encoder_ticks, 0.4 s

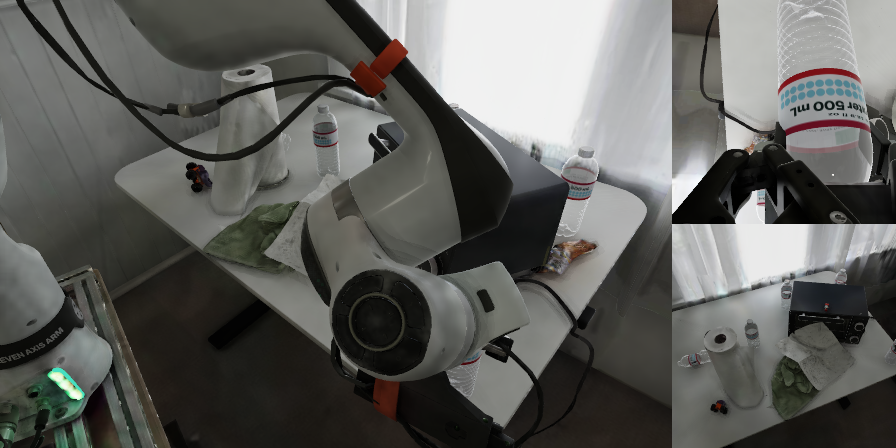R joints -13 24 -36 -125 82 127 -130, 481 -352 138, 63 26 -74, -38 93 0, 57. Camera 144 -592 626, 42 67 -61, 82 -57 -6
1901,2323,1640,629,2982,3497,566,57

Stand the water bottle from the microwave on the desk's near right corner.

1881,2335,1654,637,3016,3478,539,17
